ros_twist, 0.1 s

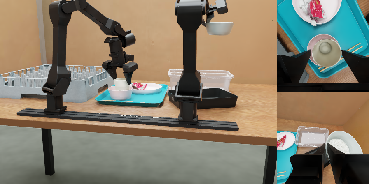R 324 -298 343, 73 -22 -65, -7 -97 25, 4. L 292 66 89, 19 -11 -97, -53 -85 0, 86. Camera -877 -260 319, 95 20 -23, 21 -98 0

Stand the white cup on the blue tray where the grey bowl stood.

right_twist: {linear: {x: 0.000, y: 0.000, z: 0.000}, angular: {x: 0.00, y: 0.00, z: 0.00}}
right_gripper: {position: 0.000}
left_twist: {linear: {x: 0.000, y: 0.001, z: -0.010}, angular: {x: 0.00, y: 0.00, z: 0.00}}
left_gripper: {position: 0.086}
